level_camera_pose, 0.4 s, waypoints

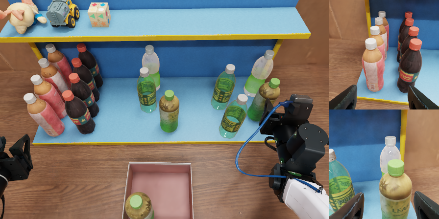R 315 517 371, 11 10 99, 99 1 -11, 50. L -356 465 231, -11 29 95, 99 0 11, 50. Camera 741, -1 83 56, 100 1 0
R579629343511510599599501489050 L411616308489529595599500511050

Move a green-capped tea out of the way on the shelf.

R583627347510513599599500490051 L411616308489529595599500511051
